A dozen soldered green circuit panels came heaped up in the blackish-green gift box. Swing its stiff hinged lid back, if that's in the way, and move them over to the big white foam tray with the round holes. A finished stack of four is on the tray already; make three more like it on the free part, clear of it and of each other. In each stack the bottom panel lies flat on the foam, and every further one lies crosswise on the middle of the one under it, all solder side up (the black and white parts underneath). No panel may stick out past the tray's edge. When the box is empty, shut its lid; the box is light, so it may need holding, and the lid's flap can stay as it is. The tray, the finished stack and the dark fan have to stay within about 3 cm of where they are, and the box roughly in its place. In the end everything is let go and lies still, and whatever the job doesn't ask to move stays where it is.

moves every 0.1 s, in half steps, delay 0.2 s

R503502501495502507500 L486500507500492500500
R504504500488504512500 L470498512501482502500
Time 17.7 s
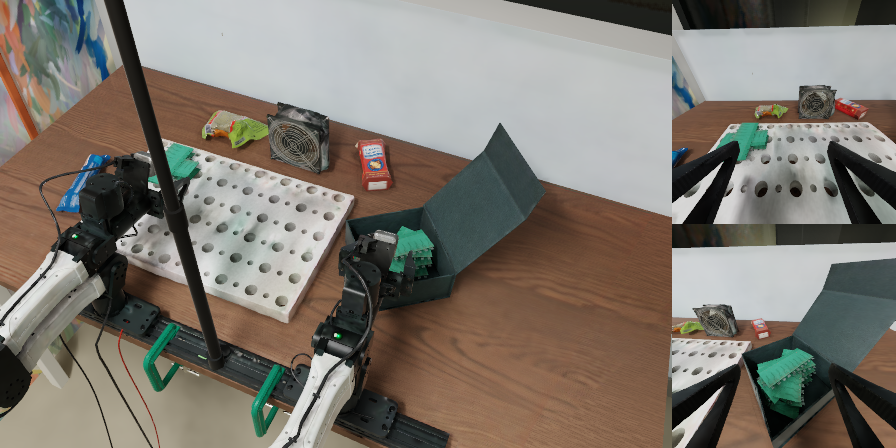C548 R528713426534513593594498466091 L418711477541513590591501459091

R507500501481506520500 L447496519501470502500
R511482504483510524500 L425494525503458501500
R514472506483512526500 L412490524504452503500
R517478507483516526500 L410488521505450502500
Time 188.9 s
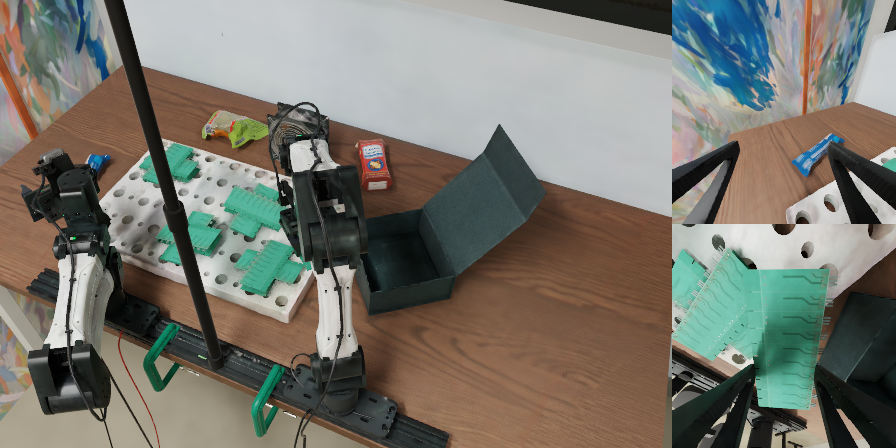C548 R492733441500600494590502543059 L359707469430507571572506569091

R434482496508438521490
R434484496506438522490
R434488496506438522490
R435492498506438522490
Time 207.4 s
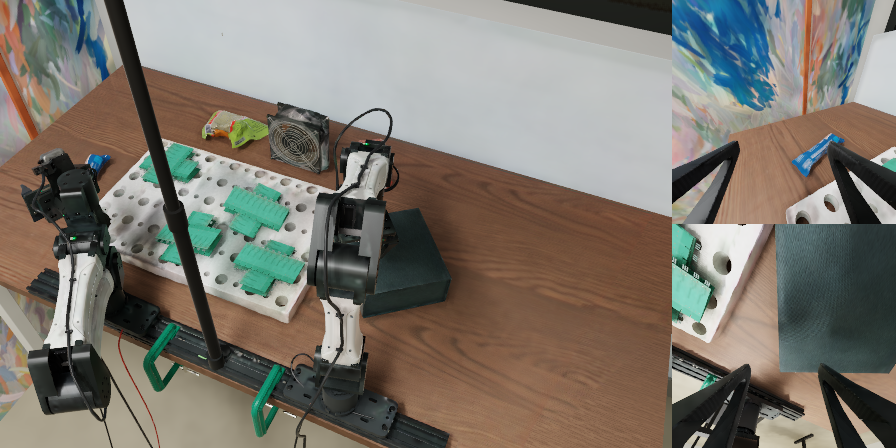C548 R518726430498600498597502524070 L359707469430507571572506569091

R498488496
R498488496
R499490498
R499492498
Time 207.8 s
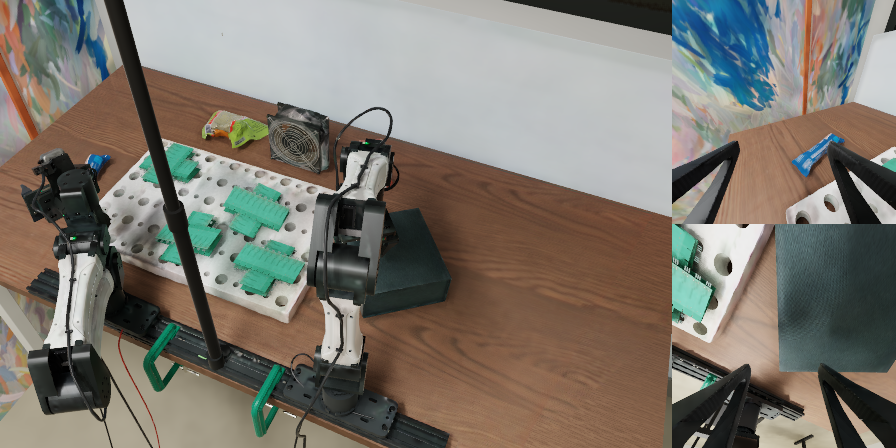C548 R518726429498600499597502524070 L359707469430507571572506569091

R499496498
hold
hold
hold
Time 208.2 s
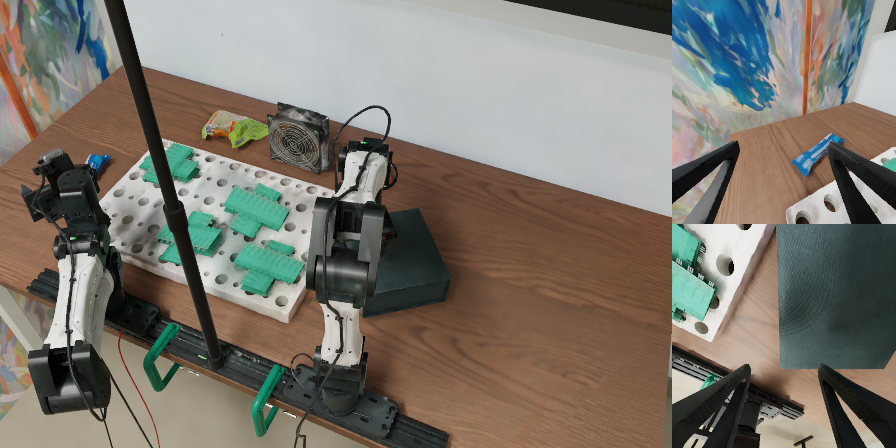C548 R517725429499600500597501524070 L359707469430507571572506569091

hold
hold
hold
hold
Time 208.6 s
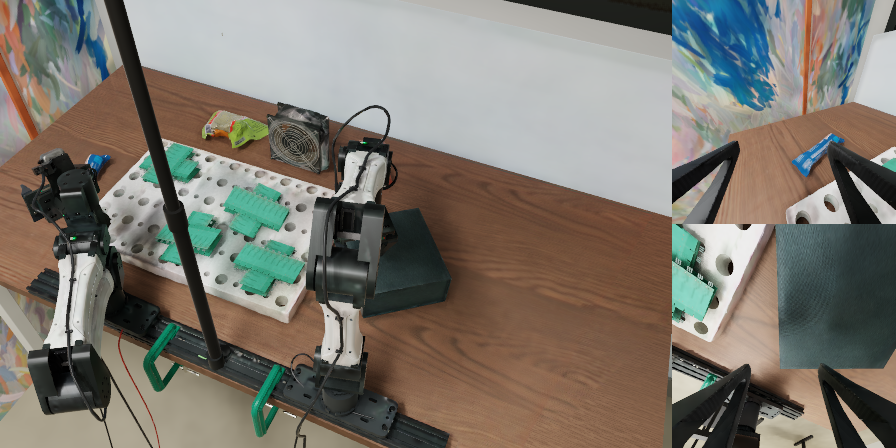C548 R517725429499600500597501524070 L359707469430507571572506569091

hold
hold
hold
hold
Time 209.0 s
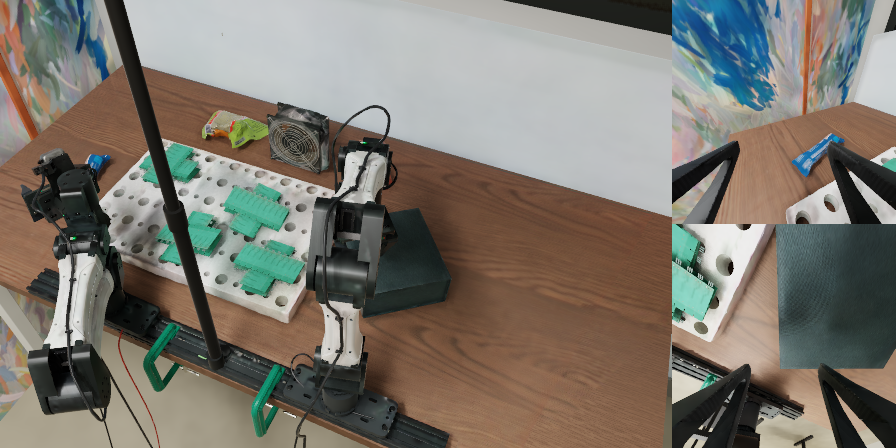C548 R517725429499600500597501524070 L359707469430507571572506569091

hold
hold
hold
hold
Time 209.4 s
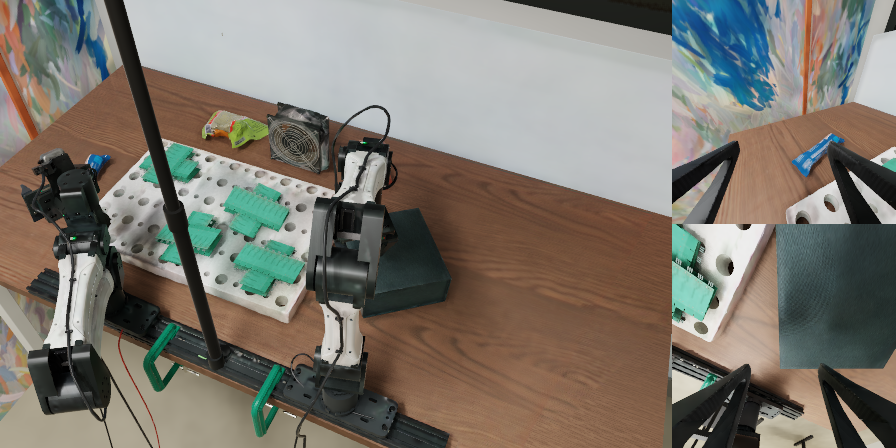C548 R517725429499600500597501524070 L359707469430507571572506569091

done
